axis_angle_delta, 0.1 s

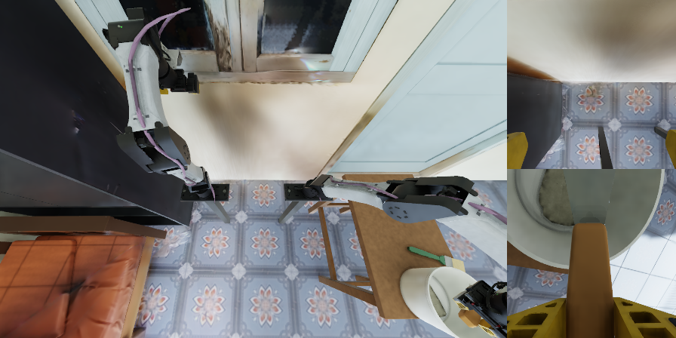R -388 -549 225, -30 -16 -94, -86 -37 34, 29. L 274 278 370, 47 0 -88, 2 -100 1, 94. Camera -241 24 770, 45 -1 -89, -1 -100 1

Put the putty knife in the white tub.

right position: -0.2 0.4 0.6; rotation: 0.60 0.41 0.68 3.6; gripper: 0.0
left position: 0.0 0.0 0.0
